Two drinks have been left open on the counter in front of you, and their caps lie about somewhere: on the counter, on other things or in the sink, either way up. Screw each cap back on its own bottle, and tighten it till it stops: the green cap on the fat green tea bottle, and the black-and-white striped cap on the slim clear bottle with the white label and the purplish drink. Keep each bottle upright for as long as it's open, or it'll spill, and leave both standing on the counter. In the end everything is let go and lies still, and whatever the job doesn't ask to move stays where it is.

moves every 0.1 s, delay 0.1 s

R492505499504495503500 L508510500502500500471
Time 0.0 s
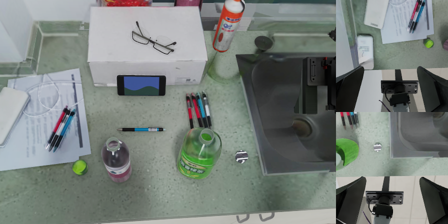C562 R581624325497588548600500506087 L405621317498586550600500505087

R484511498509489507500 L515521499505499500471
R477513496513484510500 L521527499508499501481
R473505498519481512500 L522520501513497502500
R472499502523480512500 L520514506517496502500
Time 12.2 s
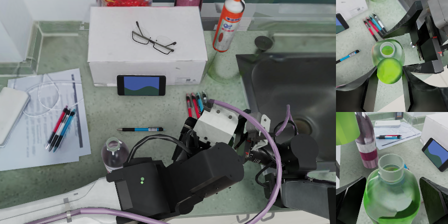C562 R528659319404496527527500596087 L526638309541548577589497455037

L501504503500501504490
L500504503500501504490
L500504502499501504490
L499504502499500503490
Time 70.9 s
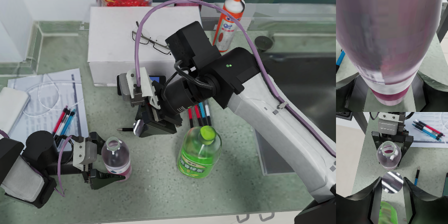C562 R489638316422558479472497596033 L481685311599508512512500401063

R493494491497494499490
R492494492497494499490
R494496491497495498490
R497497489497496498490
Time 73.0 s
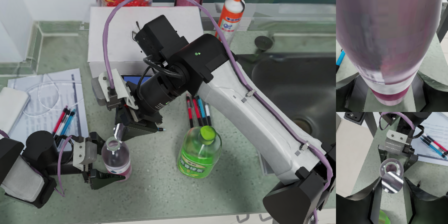C562 R479637312427558465456499590033 L481685311599508512512500401063

R495504493499494499490
R495504494499495499490
R495504495500496499490
R497506496
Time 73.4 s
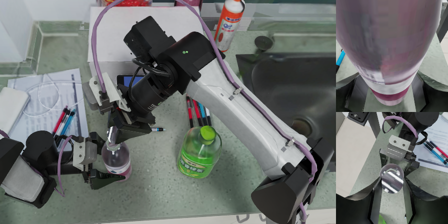C562 R476638310429558461451499587033 L481685311599508512512500401063

R499507497
R499509498499499500490
R499509499
R500508498
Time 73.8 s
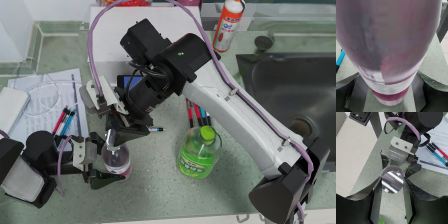C562 R475639309430559459449500586033 L481685311599508512512500401063

R500505499
R500505500
R500505500
R499504500
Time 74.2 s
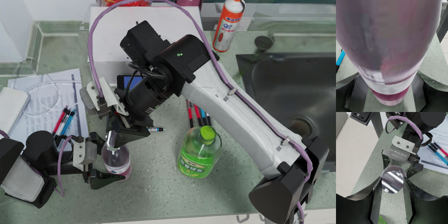C562 R476640309430559458449501586033 L481685311599508512512500401063

R499503500
hold
hold
hold
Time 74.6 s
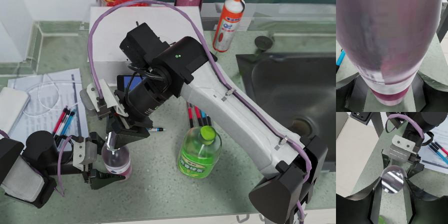C562 R475641309431559458449501586033 L481685311599508512512500401063

hold
hold
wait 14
R501502500
R501505500
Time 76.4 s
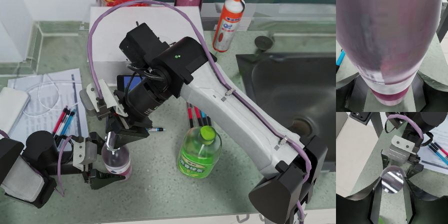C562 R475641309430558458449501586033 L481685311599508512512500401063

R501505500
R501507501
R502508501
R502507501
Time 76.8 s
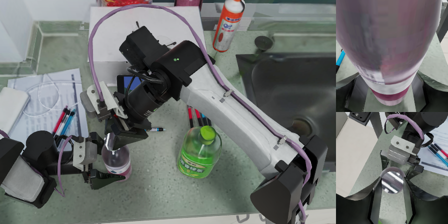C562 R475643309430557458448500586033 L481685311599508512512501401063

R502505501
R502505501
R502505501
R502508502
